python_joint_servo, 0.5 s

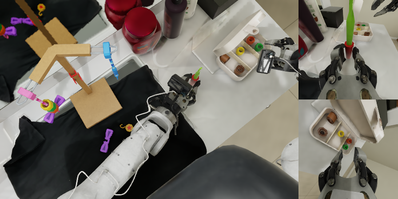R joints -43 34 -3 -119 -56 6 -6, 261 -535 108, 70 -2 -72, 58 -58 58, 35. L joints 34 -93 13 -64 34 4 16, 332 -285 63, 26 -95 -18, -96 -26 3, 22. Camera 211 -7 980, 17 -13 -98, -61 -79 0
right.servo_j([-0.753, 0.585, -0.047, -2.084, -0.971, 0.108, -0.097])
right.gripper.move(0.035)
left.servo_j([0.586, -1.630, 0.227, -1.110, 0.587, 0.072, 0.277])
left.gripper.move(0.022)

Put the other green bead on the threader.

right.servo_j([-1.046, 0.594, 0.214, -1.970, -1.489, 0.142, -0.140])
right.gripper.move(0.034)
left.gripper.move(0.000)
